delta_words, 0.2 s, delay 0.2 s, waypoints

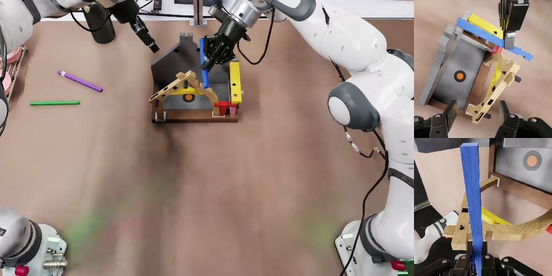R 8 878 700, -58 61 -55, 70 71 6, 12. L -159 817 735, 49 85 -19, 33 -38 -86, 60. Camera 1147, 1 89 45, 100 -1 0

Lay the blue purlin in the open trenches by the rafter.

R left 2 down 27 away 17 tipnear 1 cw 3 close 12 L near 1 tipaway 0 close 1
